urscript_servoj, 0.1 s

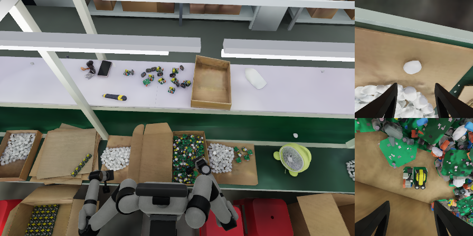R joints 33 45 -3 -137 -79 -8 -85, 299 -230 70, 9 -17 -98, 86 50 -1, 52. L joints 51 56 39 -123 -116 -60 -9, 216 426 54, 26 7 -96, -21 98 1, 45. Camera -132 -46 1450, 52 0 -85, 3 -100 2
servoj([0.5776, 0.7885, -0.0458, -2.3873, -1.3739, -0.1350, -1.4796]) # right
rq_move(107) # right
servoj([0.8868, 0.9717, 0.6802, -2.1433, -2.0272, -1.0424, -0.1499]) # left
rq_move(128) # left

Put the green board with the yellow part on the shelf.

servoj([0.5772, 0.7489, -0.0679, -2.3560, -1.4178, -0.0965, -1.4675]) # right
rq_move(108) # right
servoj([0.8798, 0.9837, 0.6466, -2.1214, -2.0425, -1.0100, -0.1326]) # left
rq_move(127) # left
